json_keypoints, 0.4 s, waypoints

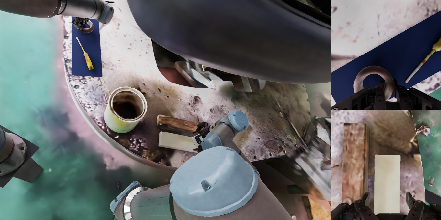R 445 -332 66, 0 0 -100, -92 -40 0, 81. L 657 470 34, -1 0 -100, -99 -12 1, 21. Camera -5 -4 847, 54 -13 -83, 41 -82 39
{"right": {"points": [444.6, -331.6, 186.3, 491.2, -311.5, 66.4, 398.4, -351.8, 66.2]}, "left": {"points": [658.8, 469.3, 153.5, 637.1, 467.3, 33.7, 677.9, 472.3, 33.3]}}

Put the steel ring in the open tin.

{"right": {"points": [444.7, -331.6, 186.3, 491.3, -311.6, 66.4, 398.5, -351.8, 66.2]}, "left": {"points": [568.7, 385.4, 238.2, 576.6, 409.6, 120.5, 595.7, 403.3, 122.2]}}
